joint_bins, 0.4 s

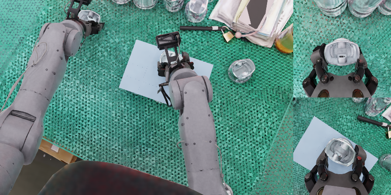R joints -59 -97 64 -67 -87 -4 53, 522 30 80, 51 32 -80, 53 -85 0, 77. L joints 54 -78 -87 -46 77 -5 -35, 584 348 23, 61 2 -79, 4 -100 1, 82. Camera 203 3 1075, 18 6 -98, 34 -94 0

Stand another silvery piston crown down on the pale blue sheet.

125 132 125 115 132 130 136 189 151 131 125 65 125 133 90 89
